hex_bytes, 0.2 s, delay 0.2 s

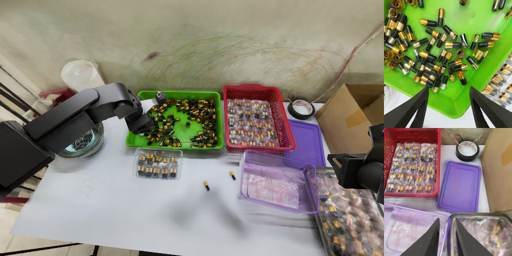R 366 416 152, 2 75 66, 100 0 -4, 20. L -158 501 309, 17 97 17, 44 8 -89, 55. Base. Camera 593, 0 86 50, 100 0 0

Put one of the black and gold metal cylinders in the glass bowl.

800800800800800800C8F903A817E97FE8AA7E270B800800800
